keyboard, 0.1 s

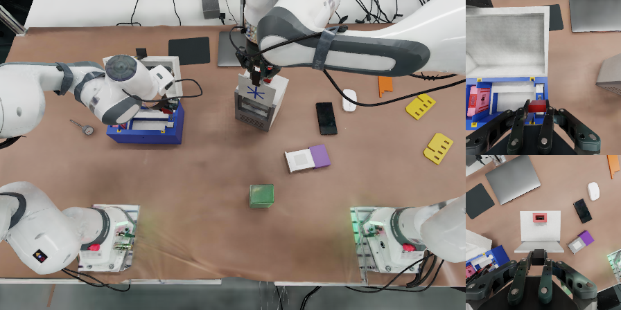R 61 598 448, 0 100 0, 90 0 -44, 27. L -271 774 443, -2 97 25, 100 2 -1, 36. Camera 933, -2 95 31, 100 2 0

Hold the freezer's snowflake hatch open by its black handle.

R> x27 L> d1 r1 e4 x36
